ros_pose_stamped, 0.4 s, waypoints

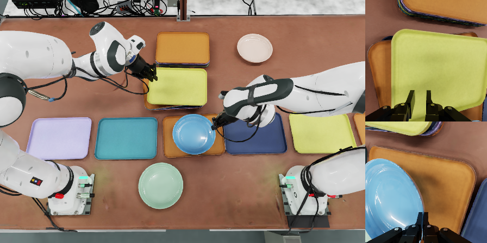R 241 -133 75, -16 45 -88, 24 -84 -48, 4. L 468 156 139, 1 -44 -90, 2 -90 44, 21. Camera -102 10 1043, 36 1 -93, 0 -100 -1
right_pose: {position: {x: 0.2406, y: -0.1328, z: 0.0754}, orientation: {x: -0.959, y: -0.135, z: 0.048, w: 0.244}}
right_gripper: {position: 0.0044}
left_pose: {position: {x: 0.4678, y: 0.1564, z: 0.1387}, orientation: {x: 0.974, y: 0.009, z: 0.001, w: 0.225}}
left_gripper: {position: 0.0210}

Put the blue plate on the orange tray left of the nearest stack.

right_pose: {position: {x: 0.2479, y: -0.1283, z: 0.0504}, orientation: {x: -0.959, y: -0.134, z: 0.036, w: 0.247}}
right_gripper: {position: 0.0004}
left_pose: {position: {x: 0.4677, y: 0.1563, z: 0.1386}, orientation: {x: 0.974, y: 0.009, z: 0.001, w: 0.225}}
left_gripper: {position: 0.0217}
